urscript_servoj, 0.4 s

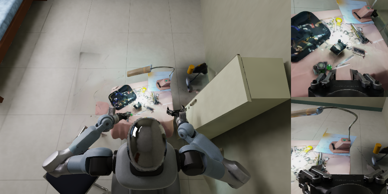R joints -78 35 17 136 61 -29 43, 437 -231 228, 83 7 -55, 11 -99 5, 104. L joints 54 -32 -2 -128 -96 41 -39, 398 130 164, 48 -40 -78, -29 -91 29, 33. Camera -95 11 1386, 47 -2 -88, -2 -100 1
servoj([-1.3683, 0.6187, 0.2976, 2.3814, 1.0627, -0.5145, 0.7578]) # right
rq_move(0) # right
servoj([0.9510, -0.5627, -0.0394, -2.2348, -1.6697, 0.7228, -0.6816]) # left
rq_move(174) # left

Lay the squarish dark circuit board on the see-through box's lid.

servoj([-0.1527, -0.8398, 1.1033, -1.6803, -2.4722, 0.7244, -1.0764]) # left
